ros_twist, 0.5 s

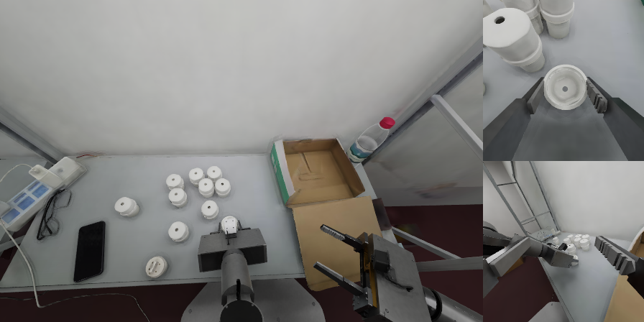R 301 -95 214, 53 85 -1, 79 -50 -34, 78. L 391 87 30, 64 6 -77, 9 -100 -1, 47. Camera 260 78 584, 54 -5 -84, -4 -100 4

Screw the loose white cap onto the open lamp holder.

right_twist: {linear: {x: 0.000, y: 0.007, z: 0.005}, angular: {x: 0.01, y: 0.00, z: 0.00}}
right_gripper: {position: 0.066}
left_twist: {linear: {x: 0.000, y: -0.002, z: 0.058}, angular: {x: 0.01, y: 0.00, z: 0.00}}
left_gripper: {position: 0.035}
